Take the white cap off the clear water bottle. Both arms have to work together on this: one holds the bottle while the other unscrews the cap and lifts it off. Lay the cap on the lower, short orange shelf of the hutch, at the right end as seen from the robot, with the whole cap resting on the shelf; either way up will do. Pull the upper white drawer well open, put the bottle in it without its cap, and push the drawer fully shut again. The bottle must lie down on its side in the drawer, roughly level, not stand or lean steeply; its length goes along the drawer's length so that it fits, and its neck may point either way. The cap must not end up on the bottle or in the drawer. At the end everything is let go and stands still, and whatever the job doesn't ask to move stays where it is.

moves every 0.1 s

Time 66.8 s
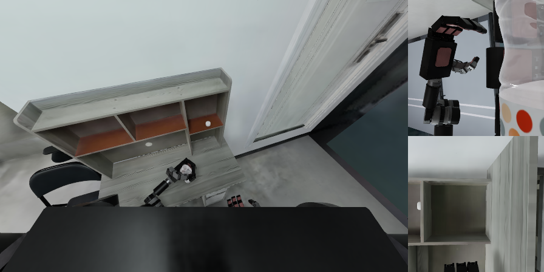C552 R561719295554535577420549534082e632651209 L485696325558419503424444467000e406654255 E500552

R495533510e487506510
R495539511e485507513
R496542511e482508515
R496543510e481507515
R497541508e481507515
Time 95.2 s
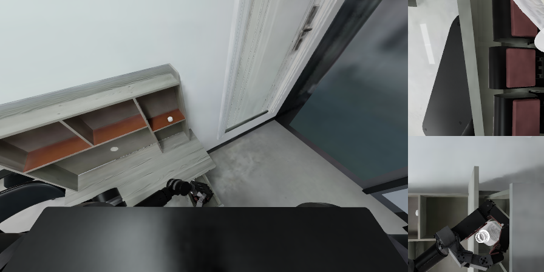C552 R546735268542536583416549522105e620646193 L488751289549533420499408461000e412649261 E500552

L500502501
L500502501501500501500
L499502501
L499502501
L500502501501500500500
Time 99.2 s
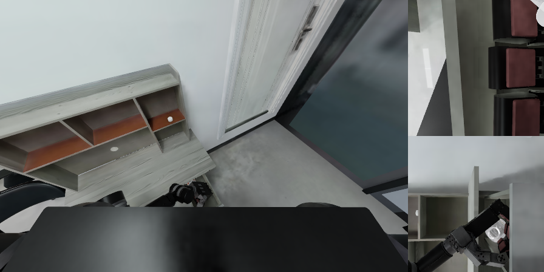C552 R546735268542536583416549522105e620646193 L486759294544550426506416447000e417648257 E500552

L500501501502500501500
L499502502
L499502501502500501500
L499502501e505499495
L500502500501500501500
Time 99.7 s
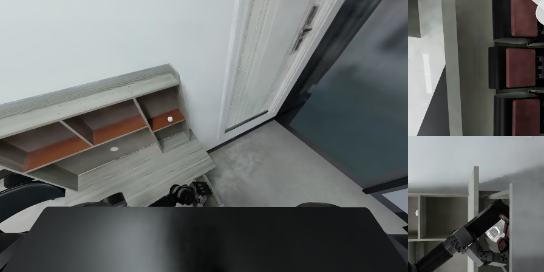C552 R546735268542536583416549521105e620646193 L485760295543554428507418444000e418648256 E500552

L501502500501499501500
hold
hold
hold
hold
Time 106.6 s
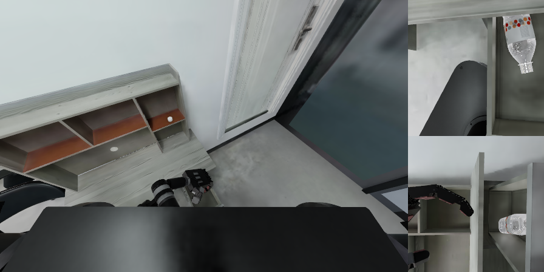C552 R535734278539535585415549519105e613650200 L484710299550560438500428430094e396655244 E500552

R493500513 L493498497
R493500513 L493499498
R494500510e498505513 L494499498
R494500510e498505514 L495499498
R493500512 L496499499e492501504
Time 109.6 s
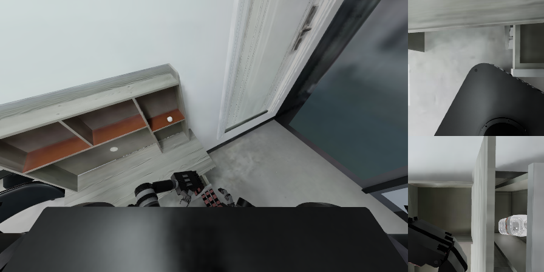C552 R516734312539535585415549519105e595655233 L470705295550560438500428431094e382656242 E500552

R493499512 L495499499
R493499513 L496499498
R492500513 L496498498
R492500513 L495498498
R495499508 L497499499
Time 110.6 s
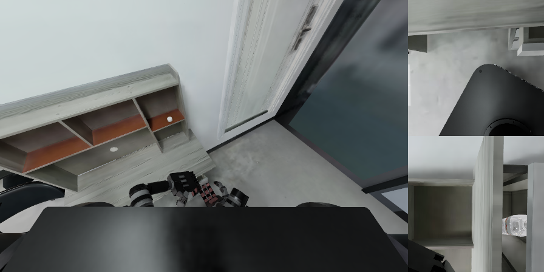C552 R509734325539535585415549519105e586653243 L466704293550560438500428431094e378656240 E500552

R493499512 L496499498
R492500512 L495499499
R494500509e495497513 L497499499
R495499508e496497512 L498499499
R494499510 L498499499
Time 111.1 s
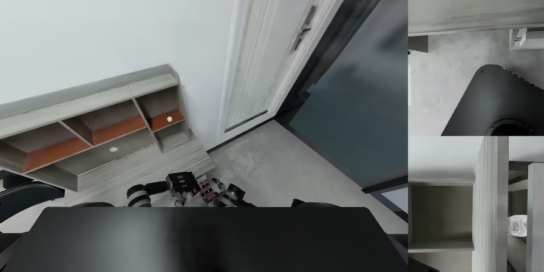C552 R506734330539535585415549519105e583652249 L464703293550560438500428430094e377656240 E500552

R494500510 L497500499
R494499509 L498500500
R495499508 L498499500
R495500508 L498499499
R496500507
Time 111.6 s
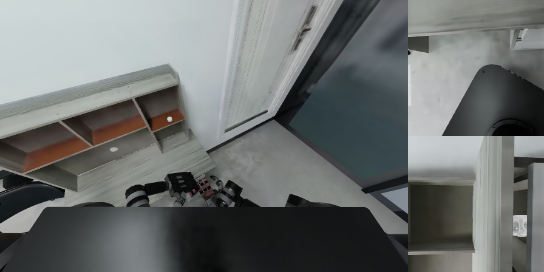C552 R503734335539535585415549519105e579649253 L463703292550560438500428431094e375656239 E500552

R496499506 L499500500
R497500505 L499500500
R497500504 L499500500
R497500504
R497499504
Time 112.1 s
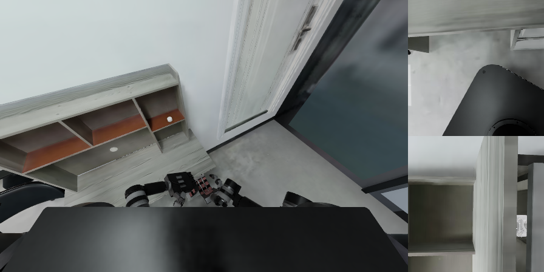C552 R502734337539535585415549519105e576648255 L463703292550560438500428431094e375656239 E500552

R498499504
R498500503
R498500503
R498500503
R498500502
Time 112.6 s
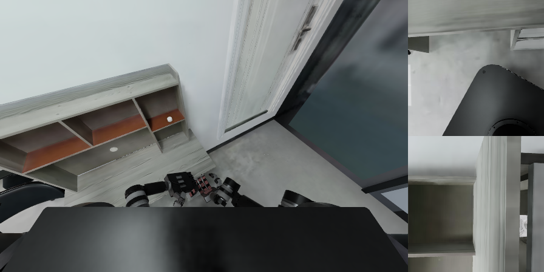C552 R501734339539535585415549519105e575647256 L463703292550560438500428431094e375656239 E500552

R498500502
R498500502
R499499502
R499499502
R499500502
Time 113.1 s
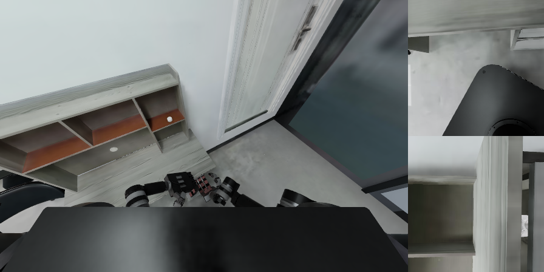C552 R501734340539535585415549519105e574646257 L463703292550560438500428431094e375656239 E500552

R498500502
R498500502
R498499502
R498499503
R498499503
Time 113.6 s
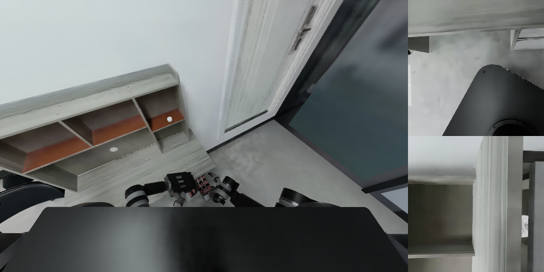C552 R500734341539535585415550519105e573646258 L463703292550560438500428431094e375656239 E500552

R499499502
hold
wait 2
R500499498
R501499496
R503498492
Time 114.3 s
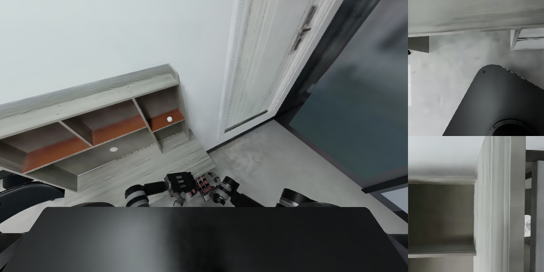C552 R500733340539535585415549519105e574646257 L463703292550560438500428431094e375656239 E500552

R505497490499500501500
R503499493
R507492488
R511483480
R512483481
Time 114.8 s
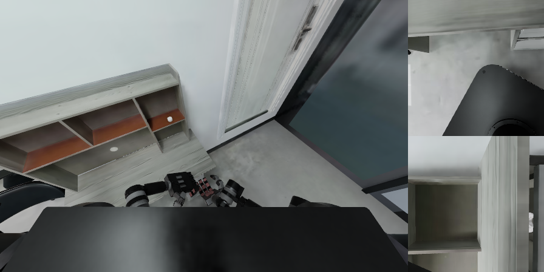C552 R504728333539536585415549518105e582651251 L463703292550560438500428431094e375656239 E500552

R509485486
R504492493
R501499498
hold
hold
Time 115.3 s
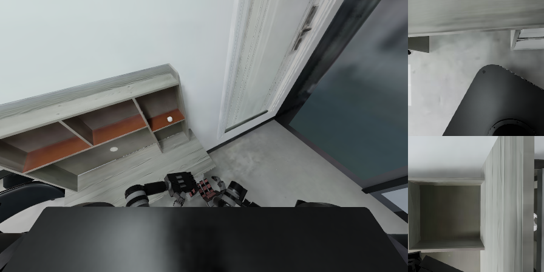C552 R505725330539536585415549518105e586652248 L463703292550560438500428431094e375656239 E500552

hold
hold
hold
hold
hold
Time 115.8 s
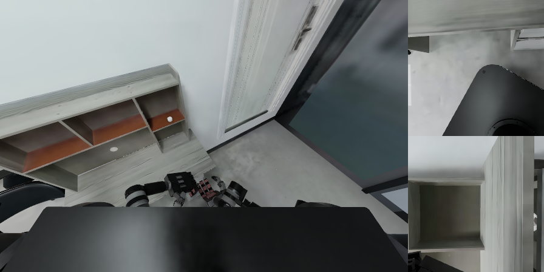C552 R505725330539536585415549518105e586652248 L463703292550560438500428431094e375656239 E500552

hold
hold
hold
hold
hold
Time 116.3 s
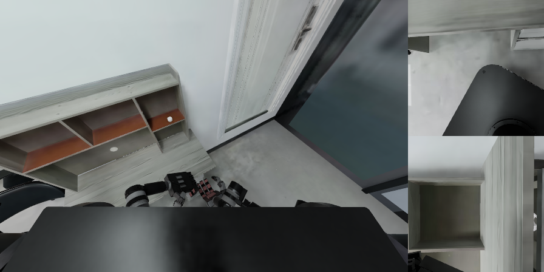C552 R505725330539536585415549518105e586652248 L463703292550560438500428431094e375656239 E500552

done
